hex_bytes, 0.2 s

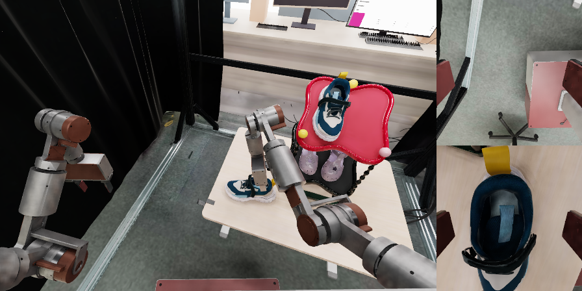R 178 702 486, 26 96 -2, -7 0 -100, 84. L -429 632 401, -2 100 -3, 100 2 -1, 84. Base. Camera 830, 0 72 69, 100 0 0

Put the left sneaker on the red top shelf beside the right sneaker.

7D87BD93D8087F180B000800800800800800800000800800800
